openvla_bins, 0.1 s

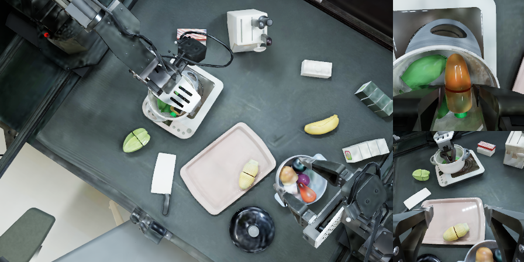R 178 83 519, -63 -50 60, 74 -63 24, 65. L -40 -70 682, 24 18 95, 76 58 -30, 34. Camera 731, -1 -10 -99

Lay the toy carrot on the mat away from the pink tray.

128 128 128 128 128 128 255 128 128 128 128 128 128 93
